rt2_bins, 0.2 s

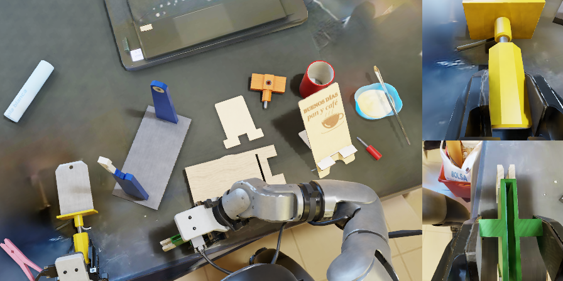R 208 22 54, 7 68 -73, 100 -10 0, 44. L 296 214 13, 86 -27 -44, -30 -95 0, 26. Camera 96 35 979, 26 -15 -95, -49 -87 0

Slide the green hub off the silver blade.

0 129 128 127 127 127 127 25 128 127 128 128 129 128 90
